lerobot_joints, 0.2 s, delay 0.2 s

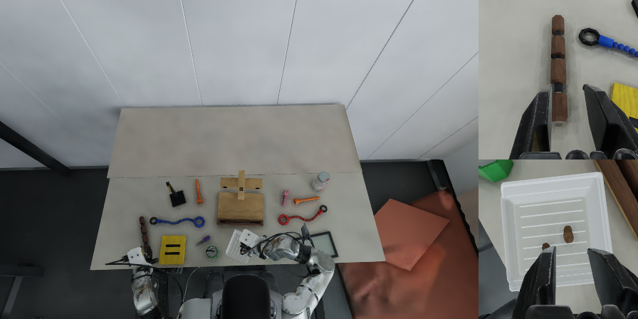R joints -60 -49 45 -30 94 71 -26, 219 -18 62, 24 47 -85, 89 -45 0, 25. L joints 22 33 49 -21 -44 49 -10, 199 387 53, 78 27 -56, 35 -94 3, 22. Camera 78 22 1104, 44 1 -90, 3 -100 1
{"right_j1.pos": -59.7, "right_j2.pos": -49.1, "right_j3.pos": 44.9, "right_j4.pos": -29.8, "right_j5.pos": 93.9, "right_j6.pos": 70.9, "right_j7.pos": -25.6, "right_grip.pos": 30, "left_j1.pos": 21.5, "left_j2.pos": 33.1, "left_j3.pos": 48.7, "left_j4.pos": -21.3, "left_j5.pos": -44.4, "left_j6.pos": 49.0, "left_j7.pos": -9.9, "left_grip.pos": 27}

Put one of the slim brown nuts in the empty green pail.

{"right_j1.pos": -59.7, "right_j2.pos": -49.1, "right_j3.pos": 44.9, "right_j4.pos": -29.8, "right_j5.pos": 93.9, "right_j6.pos": 70.9, "right_j7.pos": -25.6, "right_grip.pos": 29, "left_j1.pos": 22.4, "left_j2.pos": 33.7, "left_j3.pos": 48.6, "left_j4.pos": -21.2, "left_j5.pos": -43.8, "left_j6.pos": 48.9, "left_j7.pos": -10.1, "left_grip.pos": 27}
